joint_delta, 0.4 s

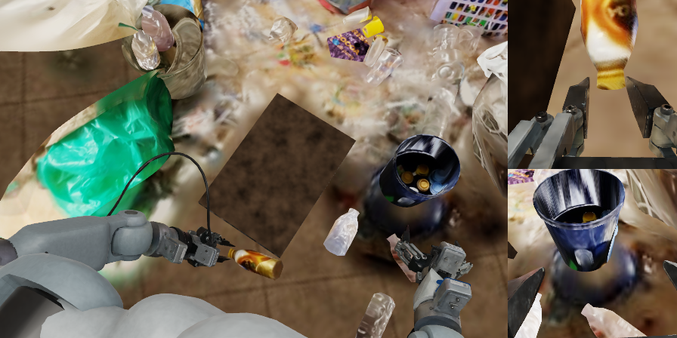R joints -90 67 22 115 20 -28 7, 422 -206 226, 79 13 -59, 18 -98 1, 101. L joints 82 -39 10 -87 13 -11 15, 199 169 27, 29 -60 -74, -95 -15 -26, 31. Camera 113 52 1189, 25 14 -96, 48 -88 0

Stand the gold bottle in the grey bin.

L500498502500503501497469
